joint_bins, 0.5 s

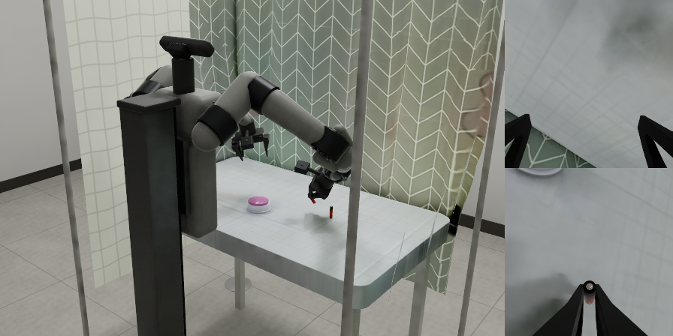R joints -35 57 -54 -96 -3 -14 -41, 442 -128 70, 16 63 -76, 89 23 38, 10. L joints -24 57 -30 -129 -39 -10 -81, 439 127 159, 21 -11 -97, -57 79 -22, 89. Camera -1063 -1126 824, 72 60 -34, 64 -77 0

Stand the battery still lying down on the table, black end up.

139 143 127 121 172 132 137 15 119 123 78 105 84 137 117 253
